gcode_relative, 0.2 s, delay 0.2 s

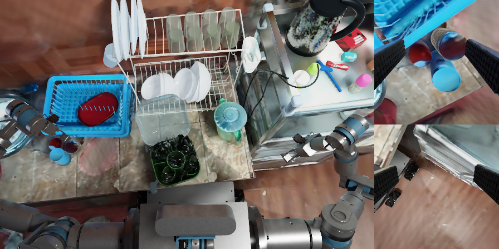R 328 -418 191, 21 1 -98, 60 -79 12, 92. L 411 549 193, 9 6 -99, -56 -82 -10, 76. Camera 32 12 1321, 34 0 -94, -2 -100 -1

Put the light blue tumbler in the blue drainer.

T2 G91 G1 X-7.5 Y2.9 Z0.0 A2.0 B1.3 C-2.5 S78.4
